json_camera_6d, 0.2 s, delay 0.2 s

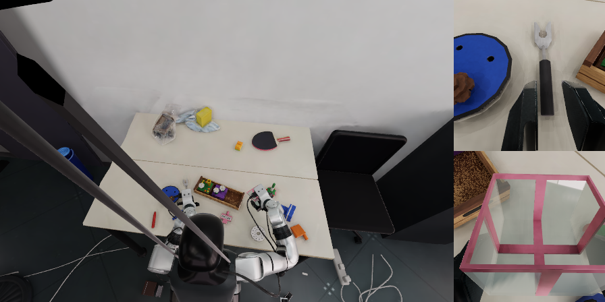R 153 228 1008, -28 -7 96, 85 -49 21, 70. L -201 230 1049, -24 -35 90, 97 -17 19, 22. Camera 1012, 3 -62 -79
{"right": {"position": [0.153, 0.228, 1.008], "rotation": [-0.455, -0.869, -0.197, 0.847, -0.490, 0.208], "gripper": 0.070}, "left": {"position": [-0.201, 0.230, 1.049], "rotation": [-0.085, -0.920, -0.382, 0.966, -0.170, 0.194], "gripper": 0.022}}

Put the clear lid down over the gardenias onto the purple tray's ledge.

{"right": {"position": [0.160, 0.241, 1.003], "rotation": [-0.695, -0.661, 0.281, 0.715, -0.597, 0.363], "gripper": 0.063}, "left": {"position": [-0.201, 0.230, 1.049], "rotation": [-0.084, -0.921, -0.381, 0.966, -0.169, 0.194], "gripper": 0.021}}
